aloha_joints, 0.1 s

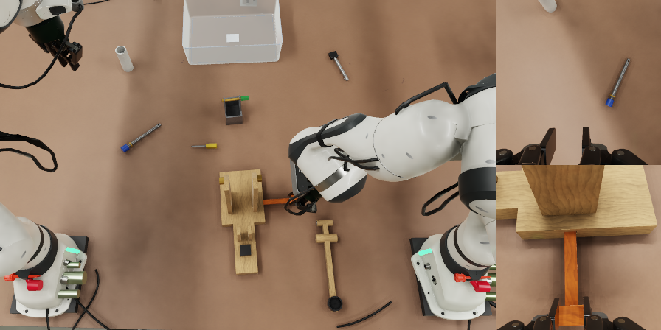R joints 89 16 -20 -147 120 164 -138, 176 -135 26, -2 46 -89, 100 5 1, 26. L joints -41 -25 25 -136 12 114 5, 426 446 332, 0 -1 -100, -42 -91 0, 30. Camera -239 -15 1154, 42 1 -91, 0 -100 -1
[-0.708, -0.442, 0.445, -2.368, 0.217, 1.992, 0.094, 0.34, 1.558, 0.288, -0.346, -2.560, 2.088, 2.863, -2.414, 0.29]

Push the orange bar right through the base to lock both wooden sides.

[-0.708, -0.442, 0.445, -2.368, 0.217, 1.992, 0.094, 0.34, 1.562, 0.298, -0.334, -2.536, 2.083, 2.875, -2.382, 0.00]
